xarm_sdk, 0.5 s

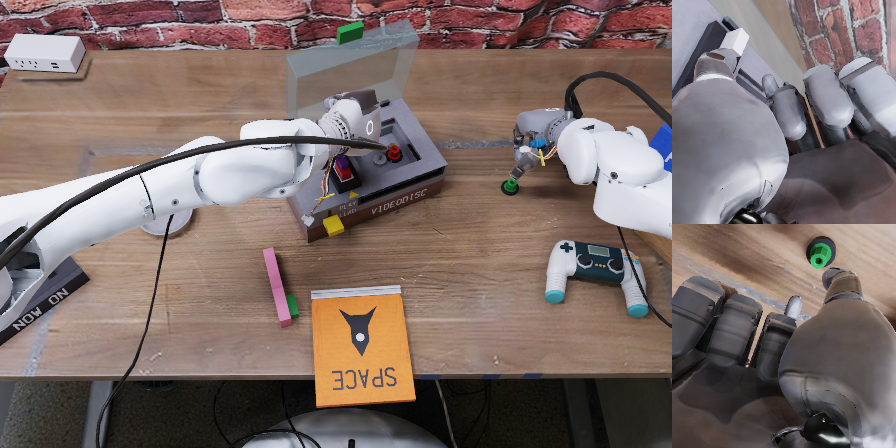R 673 -303 68, -2 -8 -100, -96 30 0, 30, tips -60 -144 234, -57 -182 234, -28 -144 134, -8 -148 132, 10 -153 129. L 678 24 155, 73 43 -52, 56 -82 10, 33, tips -69 145 219, -68 187 219, -32 146 134, -10 144 129, 6 152 117. Camera 40 13 880, 53 1 -85, 1 -100 0
right.set_servo_cartesian([673.4, -302.6, 67.7, -179.9, -4.5, -107.2])
right.set_gripper_position(271)
right.move_thumb(-60.3, -144.5, 233.9)
right.move_index(-57.2, -182.4, 234.2)
right.move_middle(-28.4, -144.5, 133.7)
right.move_ring(-8.2, -148.1, 132.5)
right.move_little(10.3, -153.1, 129.4)
left.set_servo_cartesian([678.0, 24.5, 155.1, 168.7, -57.7, 44.0])
left.set_gripper_position(296)
left.move_thumb(-68.6, 144.7, 219.1)
left.move_index(-67.7, 186.5, 219.3)
left.move_middle(-32.4, 145.6, 134.4)
left.move_ring(-10.1, 143.7, 129.1)
left.move_little(5.8, 151.5, 117.1)

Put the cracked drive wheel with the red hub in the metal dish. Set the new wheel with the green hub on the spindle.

right.set_servo_cartesian([673.5, -302.5, 67.5, -179.9, -4.5, -107.2])
right.set_gripper_position(292)
right.move_thumb(-60.3, -144.6, 233.9)
right.move_index(-57.1, -182.2, 234.1)
right.move_middle(-28.4, -144.4, 133.8)
right.move_ring(-8.2, -148.1, 132.4)
left.set_servo_cartesian([672.4, -29.8, 170.1, 159.1, -32.4, 71.7])
left.set_gripper_position(316)
left.move_thumb(-68.2, 145.5, 219.0)
left.move_ring(-10.1, 143.7, 129.0)
